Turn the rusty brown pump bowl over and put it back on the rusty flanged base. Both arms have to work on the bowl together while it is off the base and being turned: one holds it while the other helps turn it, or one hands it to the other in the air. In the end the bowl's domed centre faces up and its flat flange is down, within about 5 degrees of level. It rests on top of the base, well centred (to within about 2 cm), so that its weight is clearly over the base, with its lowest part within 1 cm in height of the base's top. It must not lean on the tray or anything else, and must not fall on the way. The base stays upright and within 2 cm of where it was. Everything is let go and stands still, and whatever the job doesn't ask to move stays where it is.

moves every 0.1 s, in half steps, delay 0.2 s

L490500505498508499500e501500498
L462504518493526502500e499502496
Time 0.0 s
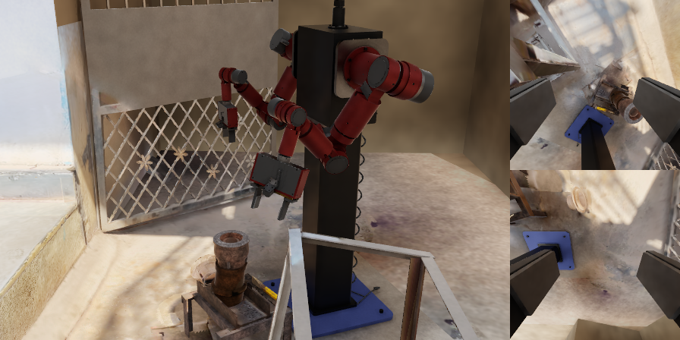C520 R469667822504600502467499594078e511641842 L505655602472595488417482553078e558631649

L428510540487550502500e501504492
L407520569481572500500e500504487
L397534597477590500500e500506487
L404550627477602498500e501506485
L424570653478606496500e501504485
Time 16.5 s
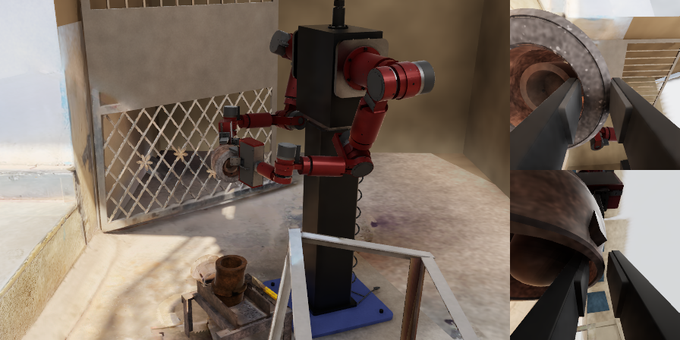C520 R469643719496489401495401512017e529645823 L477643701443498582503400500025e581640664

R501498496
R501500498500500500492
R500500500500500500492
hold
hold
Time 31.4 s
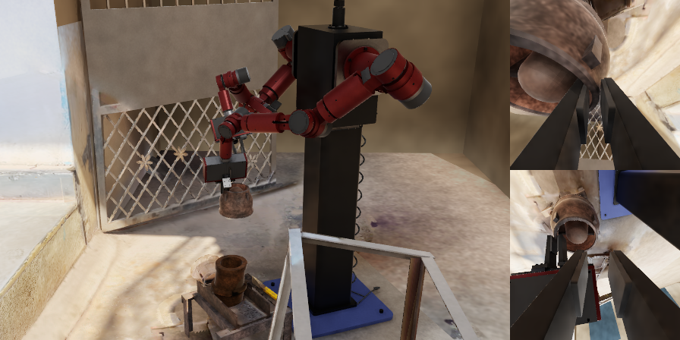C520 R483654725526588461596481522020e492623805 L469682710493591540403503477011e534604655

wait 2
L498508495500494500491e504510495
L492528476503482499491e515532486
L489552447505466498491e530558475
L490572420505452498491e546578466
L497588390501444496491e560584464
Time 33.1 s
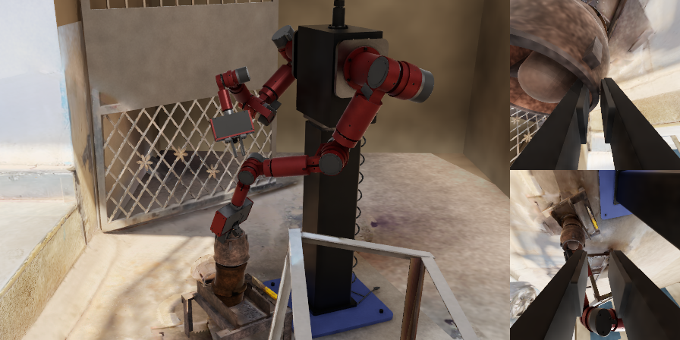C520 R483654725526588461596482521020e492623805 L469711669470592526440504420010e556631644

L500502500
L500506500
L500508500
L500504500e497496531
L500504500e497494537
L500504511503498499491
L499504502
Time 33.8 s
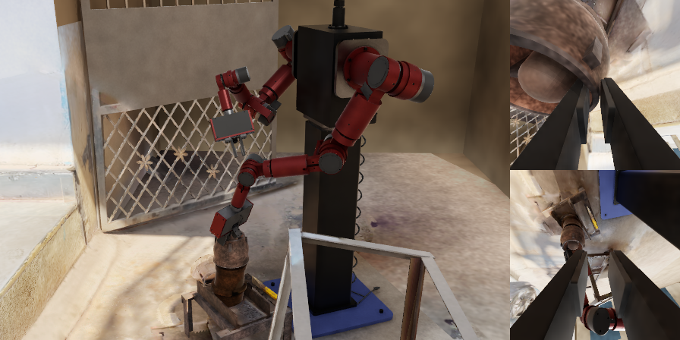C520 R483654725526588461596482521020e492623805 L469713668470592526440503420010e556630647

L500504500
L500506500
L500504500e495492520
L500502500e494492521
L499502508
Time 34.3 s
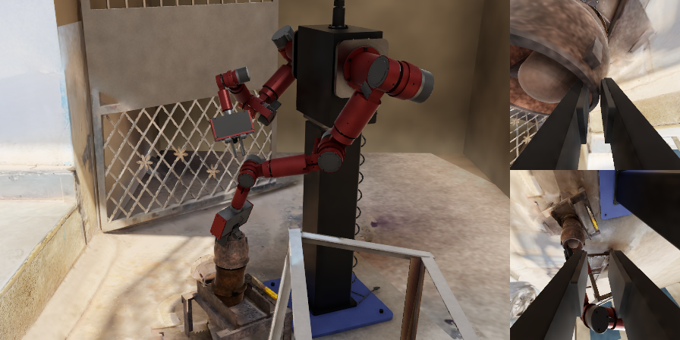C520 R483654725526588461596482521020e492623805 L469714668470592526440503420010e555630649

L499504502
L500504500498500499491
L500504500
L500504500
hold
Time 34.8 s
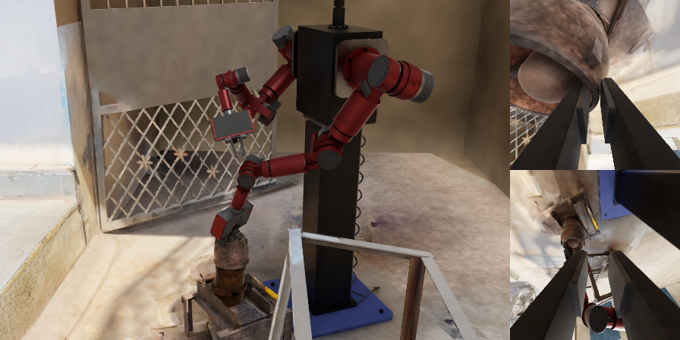C520 R483654725526588461596482521020e492623805 L469715669470592526440503420010e554628651

L500504500
Le494492511
Le494492511
L499500504
L500502500500500500514
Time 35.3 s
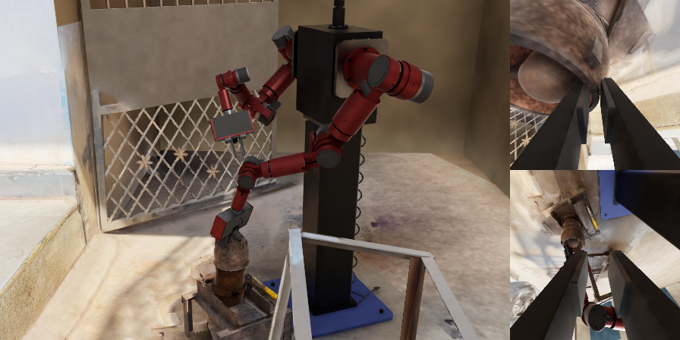C520 R483654725526588461596482521020e492623805 L469716669470592525440503420010e554628652

L500502500500500500511
hold
hold
hold
hold
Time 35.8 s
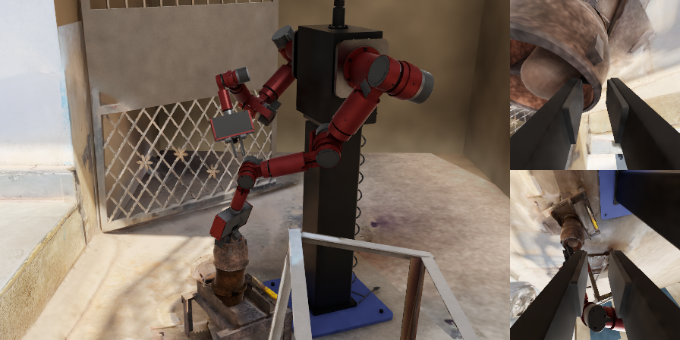C520 R483654725526588461596482521020e492623805 L469715669470592526441503420022e554628653

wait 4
L500494500e499500502
L501480498e507504505
L501464496e512510508
L505452493e517512512
L510444489e521514514
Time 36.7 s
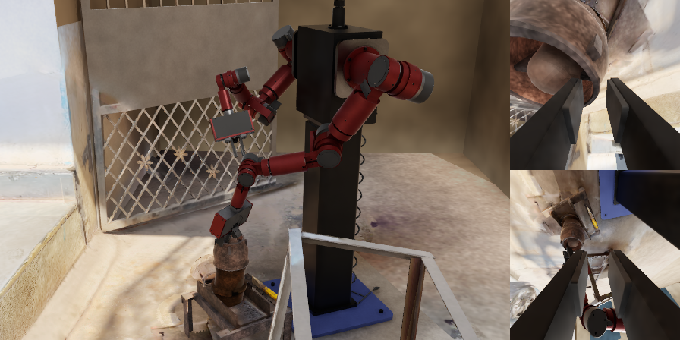C520 R483654725526588461596482521020e492623805 L469712669470592526440503420022e555628654

L518440485e524516515
L524442481e524514515
L526450482e521512514
L524462485e517508510
L516478491e511504506
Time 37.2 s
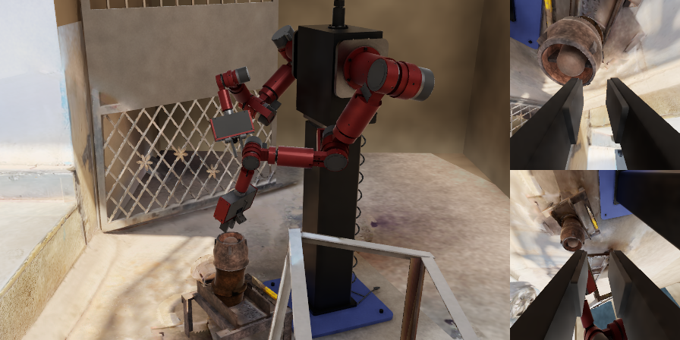C520 R483654725526588461596482521020e492623805 L473697664471592525440503420022e561632657

L505494498e501500503
hold
hold
hold
hold
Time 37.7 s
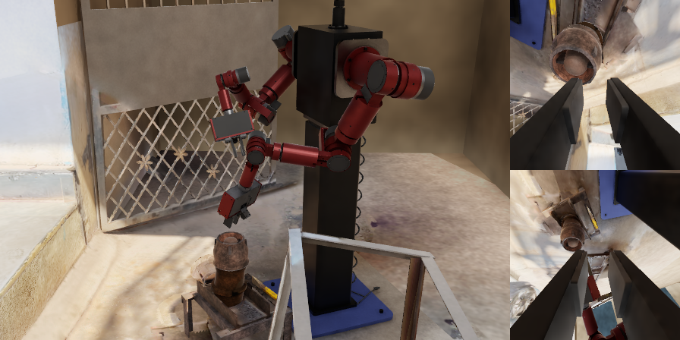C520 R483654725526588461596482521020e492623805 L476693663470592526440503420022e563633659

hold
hold
hold
hold
hold
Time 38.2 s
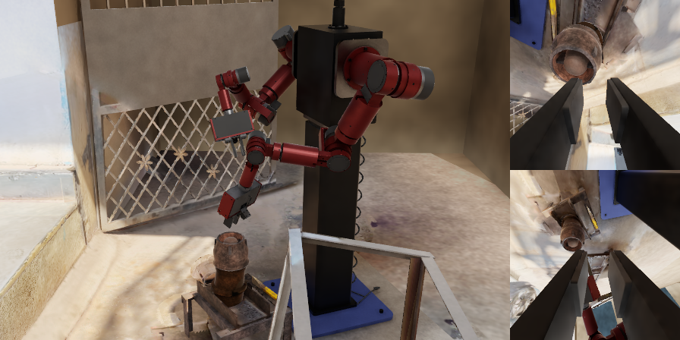C520 R483654725526588461596482521020e492623805 L476693663470592526440503420022e563633659

hold
hold
hold
hold
hold
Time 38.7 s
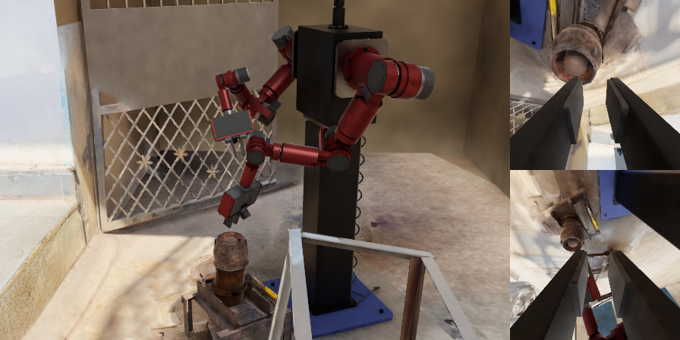C520 R483654725526588461596482521020e492623805 L476693663470592526440503420022e563633659

done
